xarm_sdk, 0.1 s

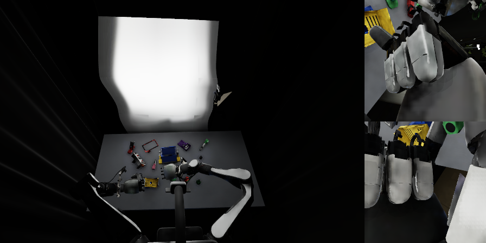R 377 19 77, 1 -1 -100, 7 -100 1, 21, tips 32 98 74, 33 51 79, 25 75 10, 40 75 -2, 55 74 -17. L 330 236 95, 22 -24 -95, -16 -96 21, 37, tips 34 -105 71, 35 -42 73, 16 -73 11, 30 -72 -4, 44 -72 -18. Camera -43 -9 1192, 62 -3 -79, -2 -100 3
right.set_servo_cartesian([376.6, 18.9, 77.2, 179.6, -0.5, 4.2])
right.set_gripper_position(192)
right.move_thumb(31.5, 98.1, 73.7)
right.move_index(32.9, 50.8, 79.1)
right.move_middle(24.9, 74.9, 10.0)
right.move_ring(40.0, 74.7, -1.8)
right.move_little(55.1, 74.2, -17.3)
left.set_servo_cartesian([330.3, 235.8, 95.2, 167.7, -14.5, -6.5])
left.set_gripper_position(332)
left.move_thumb(34.1, -104.5, 70.5)
left.move_index(34.6, -41.7, 73.0)
left.move_middle(16.3, -72.8, 11.0)
left.move_ring(30.4, -72.4, -3.6)
left.move_little(43.8, -71.8, -17.8)

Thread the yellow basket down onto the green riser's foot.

right.set_servo_cartesian([376.2, 20.4, 98.2, 179.9, -0.8, 4.6])
right.set_gripper_position(252)
right.move_index(32.9, 51.7, 78.8)
left.set_servo_cartesian([325.2, 229.2, 84.0, 172.9, -15.1, -5.5])
left.set_gripper_position(162)
left.move_thumb(35.0, -96.2, 68.5)
left.move_index(34.6, -48.0, 70.7)
